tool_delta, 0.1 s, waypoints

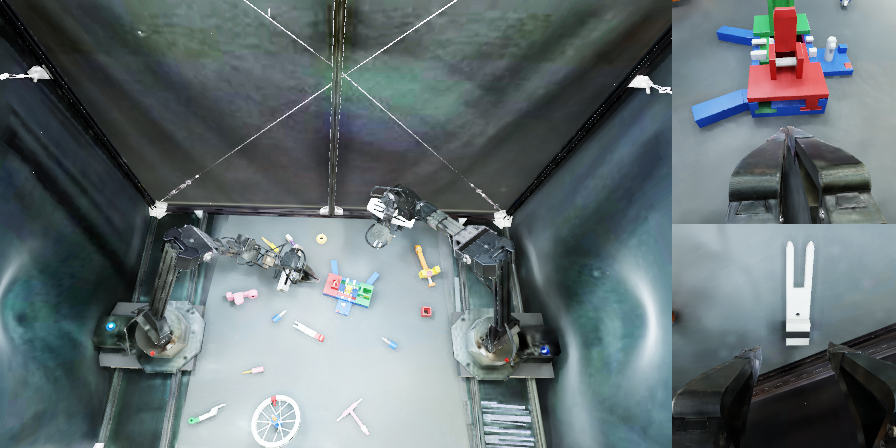R 206 1217 572, 1 100 -1, -89 2 45, 49. L -30 1254 393, 89 37 -27, -30 1 -96, 0. Camera 1269, 2 90 43, 100 -3 0

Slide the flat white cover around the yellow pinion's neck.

R497505496498499500501 L500501500499499500500
